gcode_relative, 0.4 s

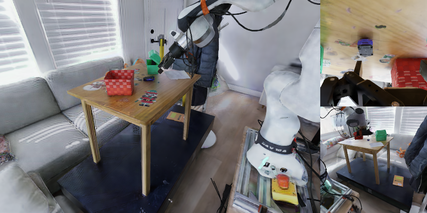R 590 -62 77, 55 36 -75, -52 85 2, 87. Camera 145 670 366, 44 -73 -52, -86 -51 1

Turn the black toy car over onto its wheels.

G91 G1 X0.0 Y-0.2 Z0.5
